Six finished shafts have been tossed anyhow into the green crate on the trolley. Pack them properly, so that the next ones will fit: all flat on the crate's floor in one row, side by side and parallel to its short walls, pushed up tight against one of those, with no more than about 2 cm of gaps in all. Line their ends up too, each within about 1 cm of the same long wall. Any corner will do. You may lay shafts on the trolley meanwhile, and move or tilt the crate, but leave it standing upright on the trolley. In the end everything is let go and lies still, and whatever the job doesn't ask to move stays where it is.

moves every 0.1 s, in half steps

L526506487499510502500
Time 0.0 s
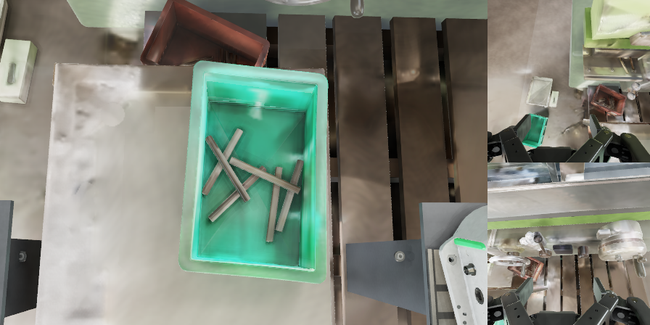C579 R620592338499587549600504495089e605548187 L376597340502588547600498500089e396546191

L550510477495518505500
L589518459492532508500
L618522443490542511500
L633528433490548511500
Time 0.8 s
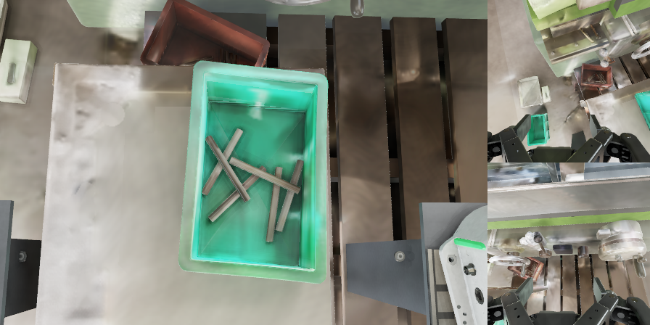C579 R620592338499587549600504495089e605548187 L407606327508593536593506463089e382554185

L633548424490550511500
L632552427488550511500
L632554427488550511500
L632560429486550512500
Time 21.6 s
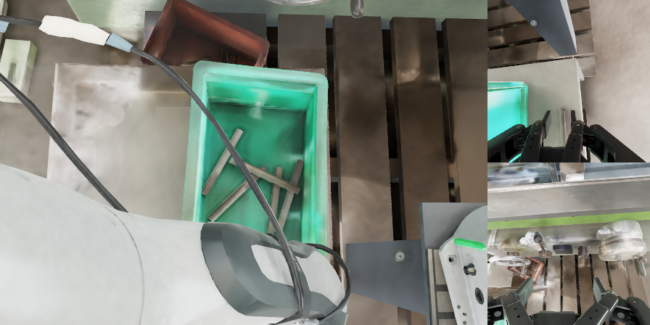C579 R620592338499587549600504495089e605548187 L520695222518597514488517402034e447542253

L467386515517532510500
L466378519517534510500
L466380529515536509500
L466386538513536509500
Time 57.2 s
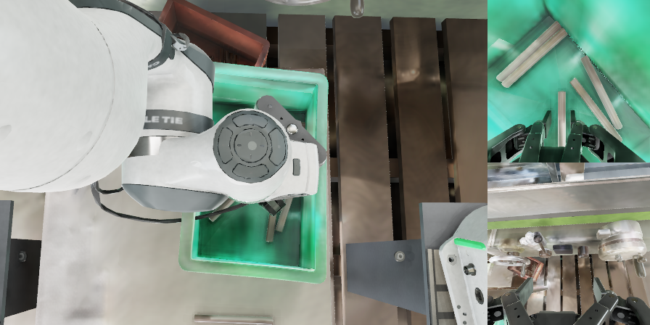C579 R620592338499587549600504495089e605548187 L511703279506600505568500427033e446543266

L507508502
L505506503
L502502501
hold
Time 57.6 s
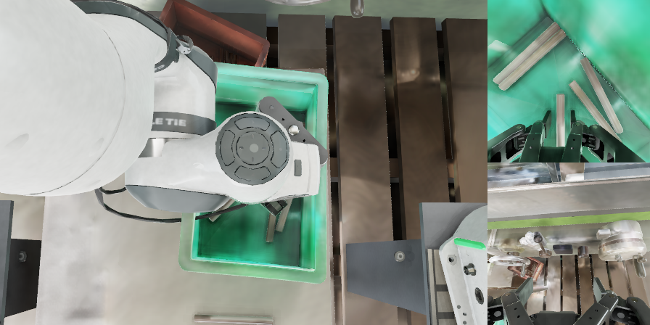C579 R620592338499587549600504495089e605548187 L512704279506600505568500427033e447544266

hold
hold
hold
hold
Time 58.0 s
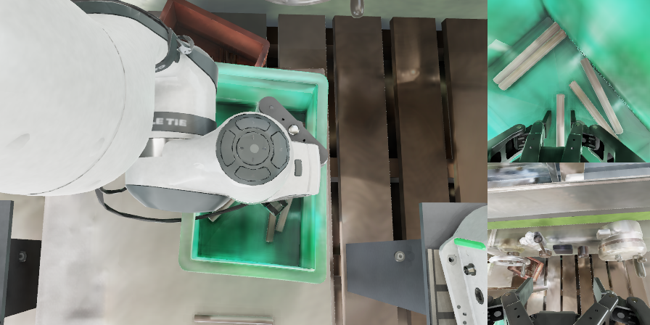C579 R620592338499587549600504495089e605548187 L512704279506600505569500427033e447544266

L498498500502502500467
L498498500502502500467
L494490501500502500470
L489482499500500500479
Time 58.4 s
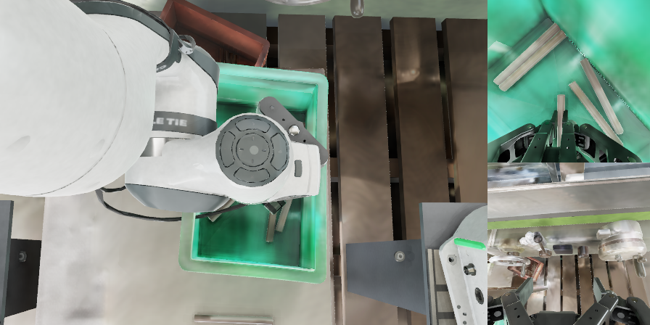C579 R620592338499587549600504495089e605548187 L512704279506600506568500427012e447544266

L489470499500500500488
L489458499500500500488
L493434504498498499488
L496412507496496499490
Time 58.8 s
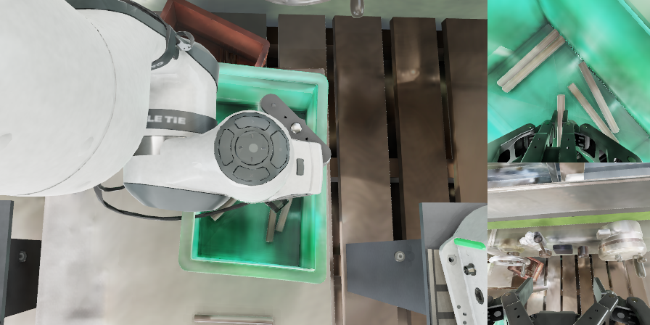C579 R620592338499587549600504495089e605548187 L513701280508599506569499427012e445542266

L494384516494492500490
L491364521491490498490
L481350523489488499490
L469346524489490499490
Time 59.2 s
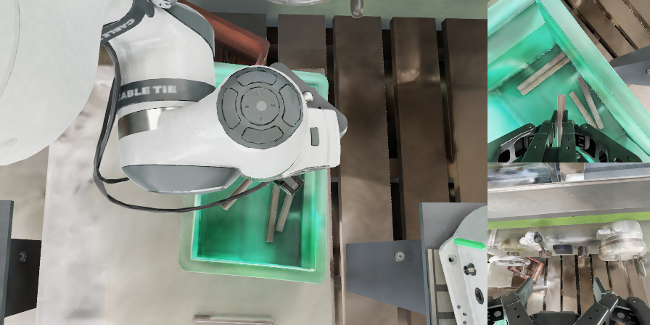C579 R620592338499587549600504495089e605548187 L516685284511599504574495432012e434534267

L452358523491486498490
L441372519491482498490
L423398516493476498490
L413420514493470498490
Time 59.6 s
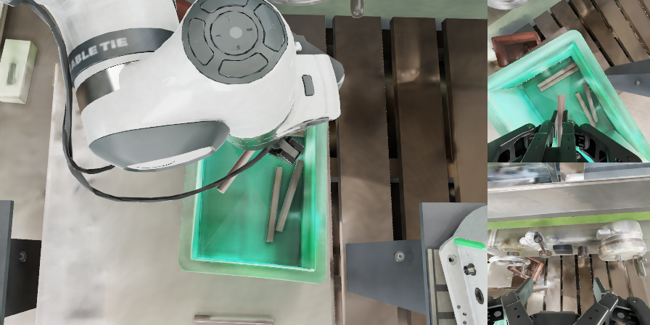C579 R620592338499587549600504495089e605548187 L512668290513599504581491442012e420525263

L403438515494466500490
L396448514496462499490
L401466515496460499490
L407482516498460499490
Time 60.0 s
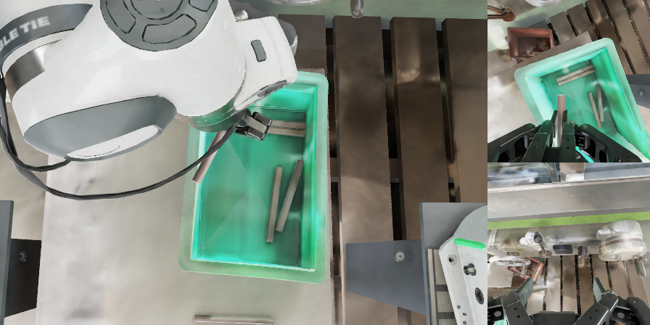C579 R620592338499587549600504495089e605548187 L500662294513599505590490457012e409521259

L405502516498458500490
L404516520500458500490
L430512516500472498490
L431522520502476500490
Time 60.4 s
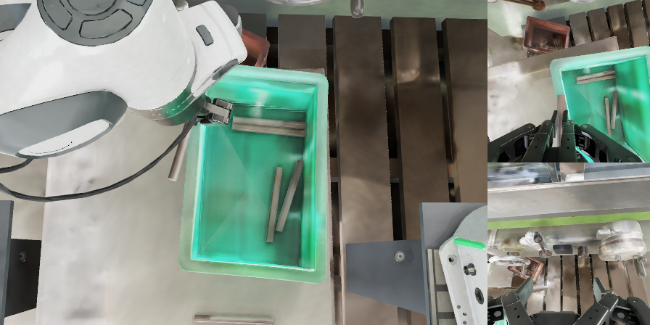C579 R620592338499587549600504495089e605548187 L488666296511599506596490475012e405520258

L431530522502478500490
L443526519502482500490
L445542520502486501490
L449556519501488504490
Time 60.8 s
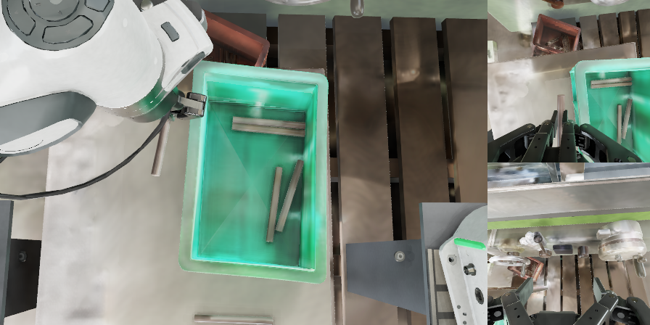C579 R620592338499587549600504495089e605548187 L480670299510599508598491483012e405520259

L454566520501490504490
L456580522499490504490
L459586525500490506490
L463584524498490507490
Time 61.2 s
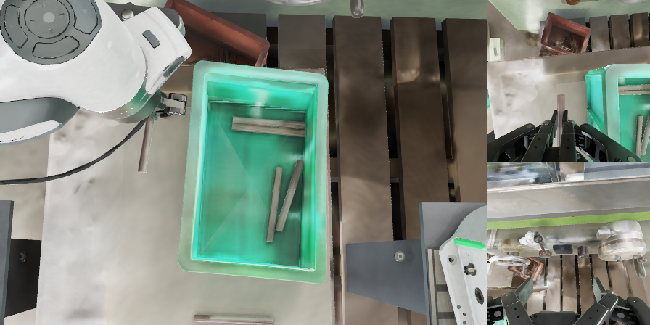C579 R620592338499587549600504495089e605548187 L473681302507599509599494488012e411523266

L474578521498492507490
L488568518498494507490
L499556513499496504490
L505546511499496504490
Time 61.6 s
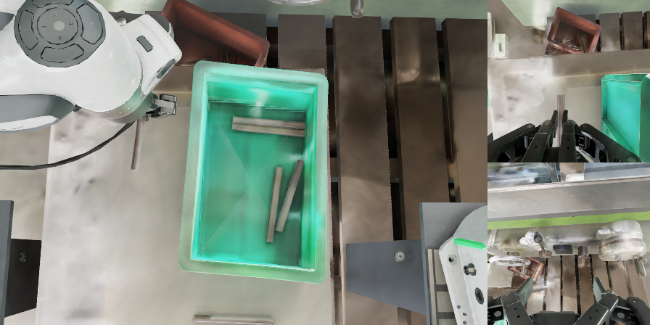C579 R620592338499587549600504495089e605548187 L469690304503600508600498492012e419527273

L504536509
L504528509
L502524510
L501522510500498502490
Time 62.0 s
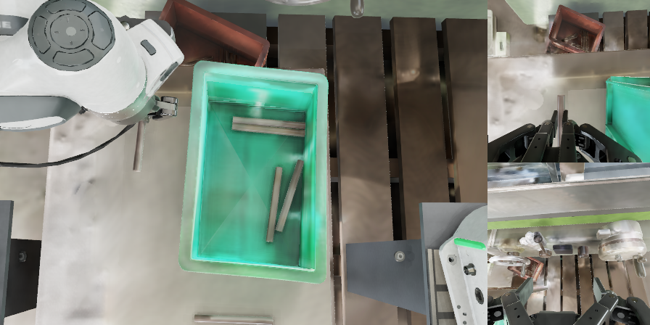C579 R620592338499587549600504495089e605548187 L468694305502600508600499493012e423530275

L498520509
L498520509
L501516506
L503510505
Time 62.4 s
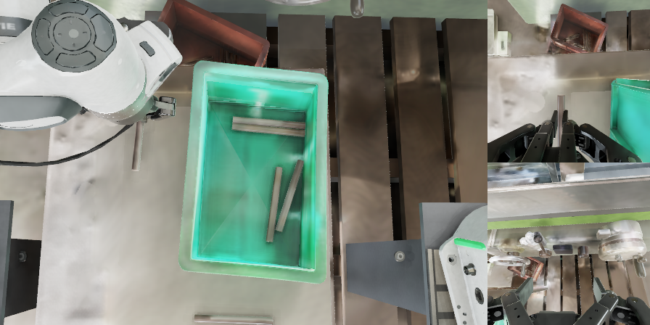C579 R620592338499587549600504495089e605548187 L467697305501600508600500494012e426531276

L505506505
L505502505
L505500505
L505500505
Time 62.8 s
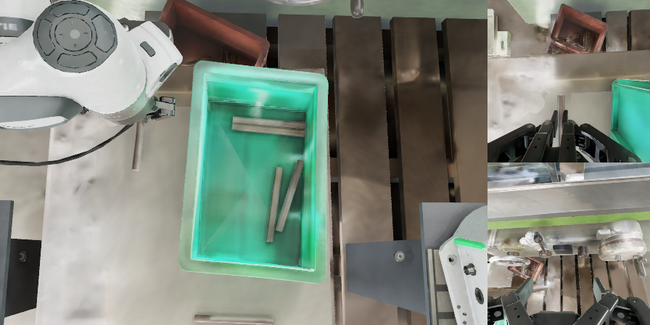C579 R620592338499587549600504495089e605548187 L467697306501600508600500494012e426532276

L505500503
L502502501
hold
hold
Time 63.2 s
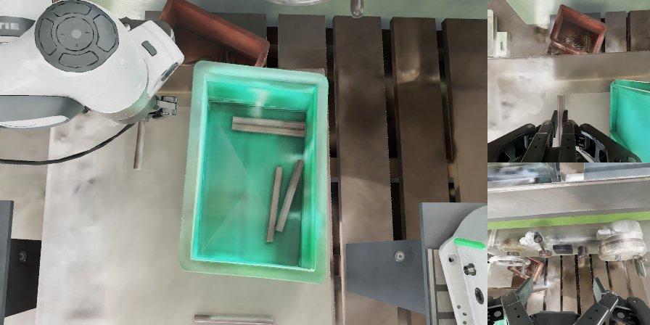C579 R620592338499587549600504495089e605548187 L468697306501600508600499493012e427532276

hold
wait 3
L504512501
L509522502
L508526500
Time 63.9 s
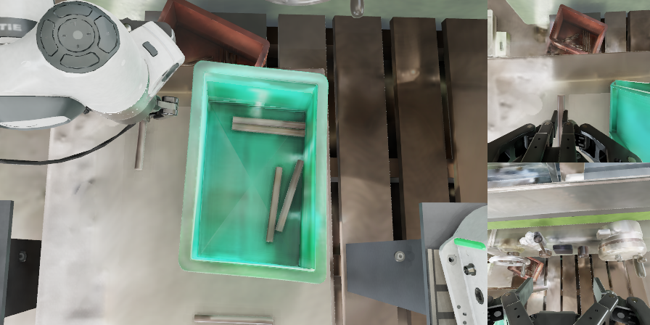C579 R620592338499587549600504495089e605548187 L468698306501600508600499494012e428533277

L508530500
L504530501
L502526501
L500524502
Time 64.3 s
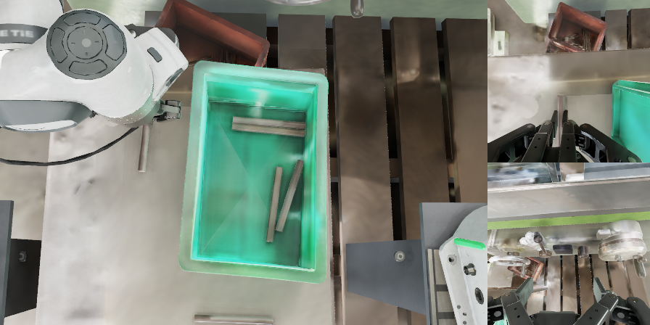C579 R620592338499587549600504495089e605548187 L469702306501600508600499493012e432536278

L500522502
L496518501
L492514500
L492508500
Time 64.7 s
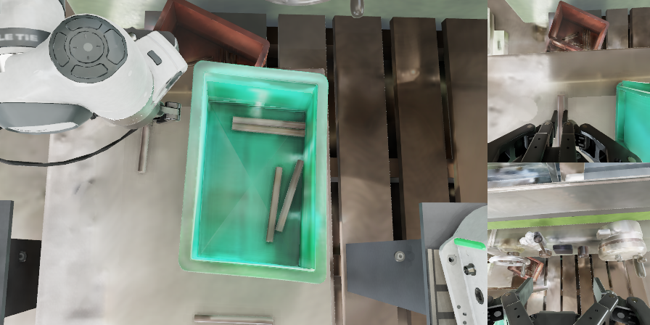C579 R620592338499587549600504495089e605548187 L468705306501600508600500493012e435538278

L496504499
hold
hold
hold
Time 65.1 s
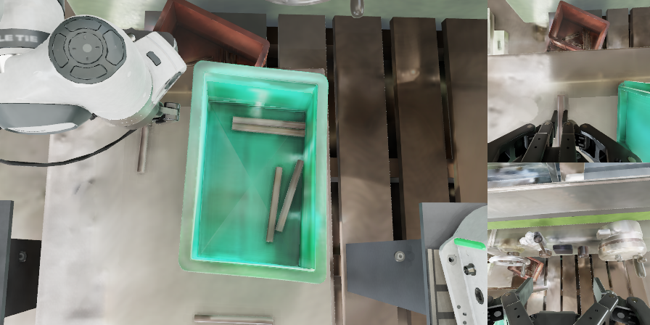C579 R620592338499587549600504495089e605548187 L468705306501600508600500493012e435538279

L498500499500500502514
L498500499500500502514
L494492500500500502514
L489486499500498502506
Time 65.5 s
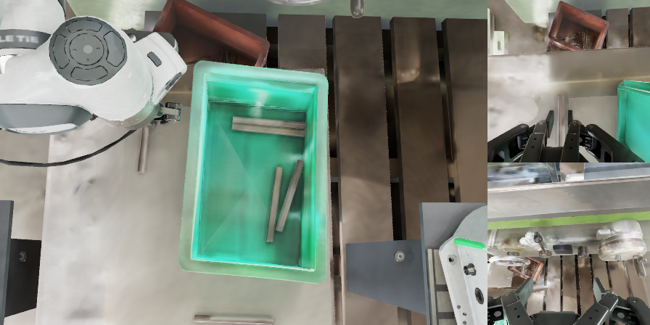C579 R620592338499587549600504495089e605548187 L468705306501600509600500493026e435538278

L487474499
L489464497
L489442488498500499508
L486422479497500497508
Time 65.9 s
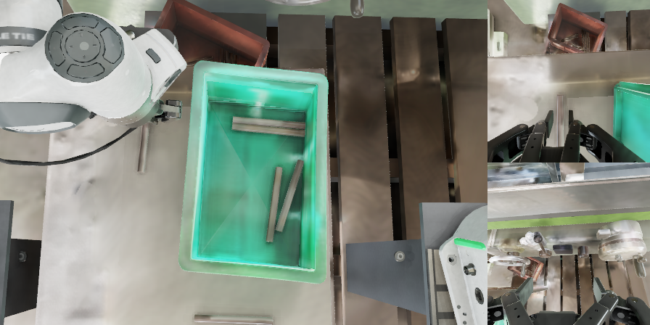C579 R620592338499587549600504495089e605548187 L469702306502600509600498494031e432536277

L491396463494500491506
L492374453491502490500
L498364445491504488500
L500360442493506489500e359420363
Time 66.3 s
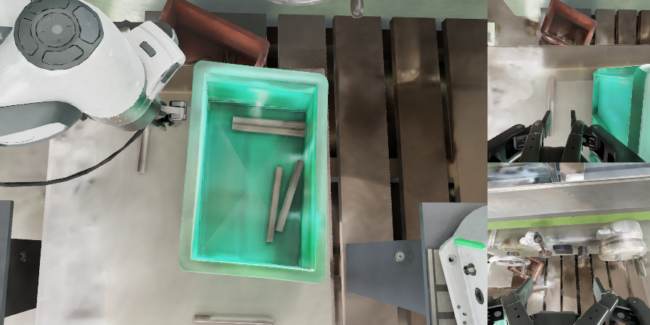C579 R620592338499587549600504495089e605548187 L473689300510599504599490496034e418527273

L502356444496508493500e370432323
L507350438497510495500e371446304
L521368430495512495500e389462326
L532390432497512495500
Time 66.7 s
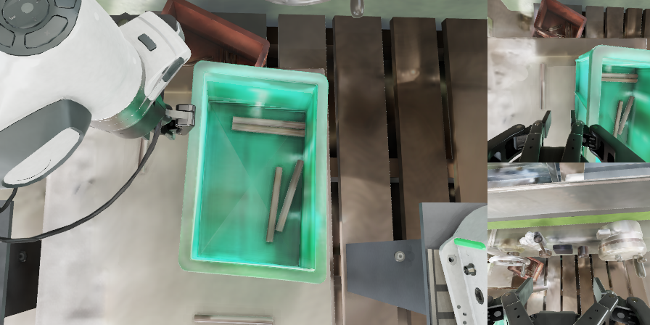C579 R620592338499587549600504495089e605548187 L479672292515599501599486495034e405520256

L527424446499512496500
L536448447496510499500
L548460444494510500500
L556466444492508500500
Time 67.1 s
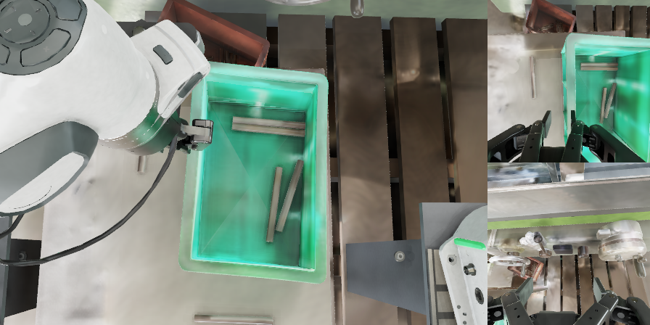C579 R620592338499587549600504495089e605548187 L485663285517599501598483490034e400519247

L568484441492506500500
L571502440494506501500
L577518439492506502500
L561522455493504504500
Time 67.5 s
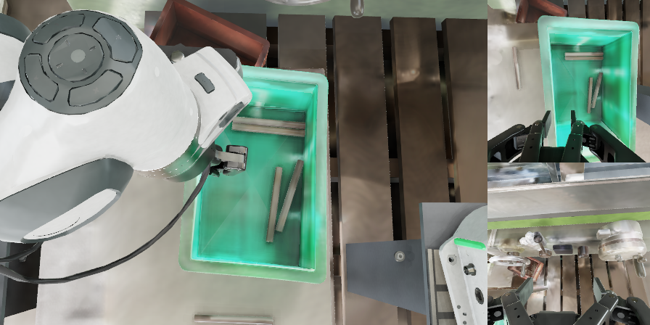C579 R620592338499587549600504495089e605548187 L495662277517598499598483488034e403520248

L564534461494504501500
L567542462
L568544458496504499500
L565560454493502498500
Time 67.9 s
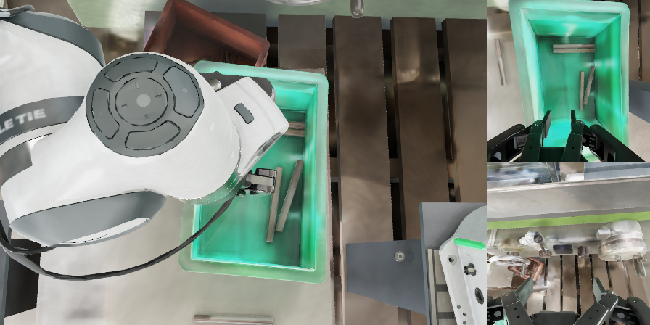C579 R620592338499587549600504495089e605548187 L503666271517599499597483486034e411522256

L561574457493502498500
L554580459495502497500
L551586458495500497500
L551588456
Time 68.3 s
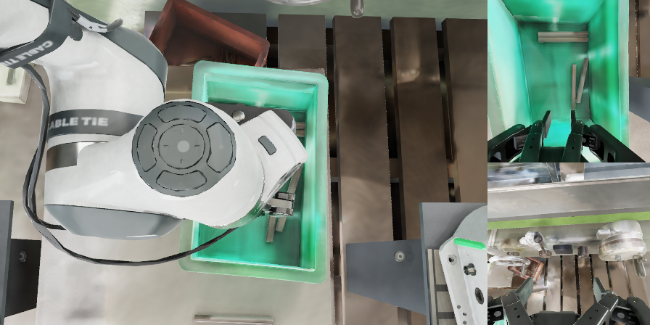C579 R620592338499587549600504495089e605548187 L509675266519598498597481485034e421526265

L549582458497500497500
L540558471
L534552479
L528544487
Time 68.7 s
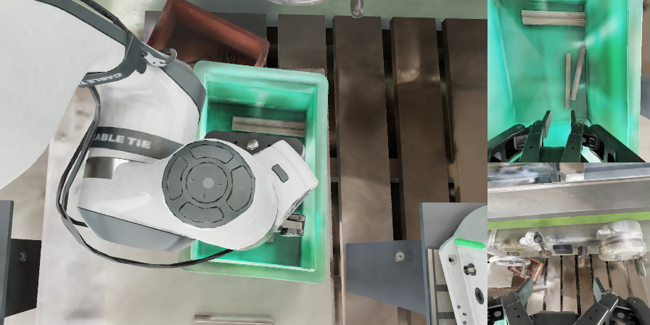C579 R620592338499587549600504495089e605548187 L515686260520598497597480485034e433533267

L524540490500502498500
L522538490
L520534491499502496500
L515524496
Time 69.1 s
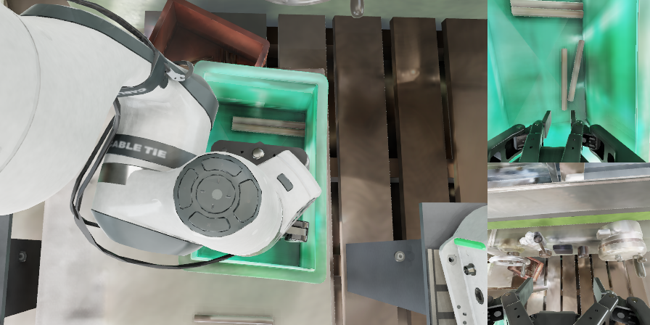C579 R620592338499587549600504495089e605548187 L517690258520598496597479485034e438536267

L512522497
L507518496
L507518496
L505520495
